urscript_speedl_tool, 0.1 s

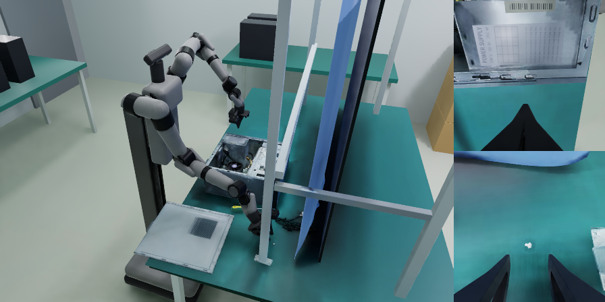R 182 1109 979, 59 74 -32, -43 -4 -90, 35. L 65 937 1615, -2 100 0, -94 -2 35, 0. Camera 1153, 0 56 83, 100 0 0

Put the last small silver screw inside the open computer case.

speedl(in_tool([0.012, 0.016, 0.035, -0.02, 0.08, 0.04]), a=5) # right
rq_move(155) # right
speedl(in_tool([0.000, 0.000, 0.000, 0.00, 0.00, 0.00]), a=5) # left
rq_move(255) # left
